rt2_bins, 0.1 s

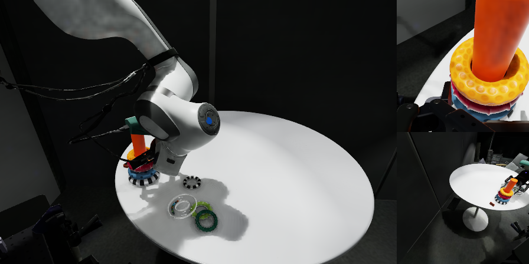R 470 61 90, -7 76 -64, 100 8 -1, 88. Camera 192 -493 508, 60 65 -47, 73 -68 -1

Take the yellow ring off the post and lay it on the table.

0 128 130 128 128 128 128 0
